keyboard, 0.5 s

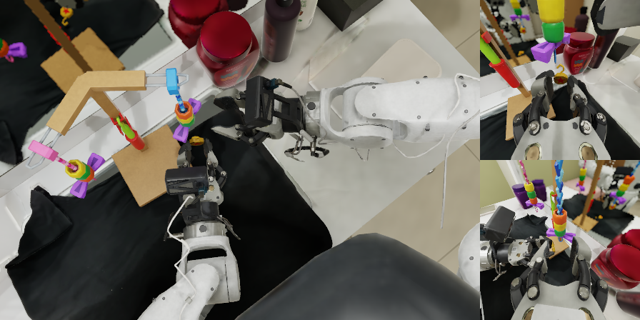R -38 741 239, -97 22 6, 6 0 100, 42. L -80 831 207, -11 9 99, 99 0 11, 23. Camera 980, 0 98 21, 100 0 0

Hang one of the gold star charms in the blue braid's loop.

L> r1 w8 x23
